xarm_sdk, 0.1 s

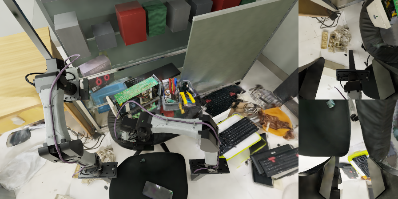R 97 14 123, 1 7 -100, 100 -2 0, 59. L 271 354 298, 48 0 -88, 2 -100 2, 87. Camera -184 8 929, 57 0 -82, -3 -100 -2
right.set_servo_cartesian([97.1, 13.6, 123.0, 179.7, -4.2, 88.9])
right.set_gripper_position(580)
left.set_servo_cartesian([270.9, 354.2, 297.5, 179.0, -28.8, 1.9])
left.set_gripper_position(850)

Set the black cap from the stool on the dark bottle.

right.set_servo_cartesian([77.1, 37.9, 105.5, 179.5, -2.1, 98.5])
right.set_gripper_position(546)
